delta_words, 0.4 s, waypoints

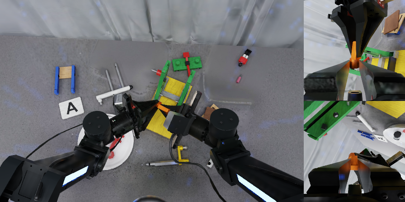R 34 610 174, -77 32 55, -38 46 -80, 12. L 9 612 184, 82 18 55, 9 90 -44, 17. Camera 768, 0 95 31, 100 0 0

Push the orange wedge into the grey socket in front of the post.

R open 14 L right 0 tipaway 0 close 17
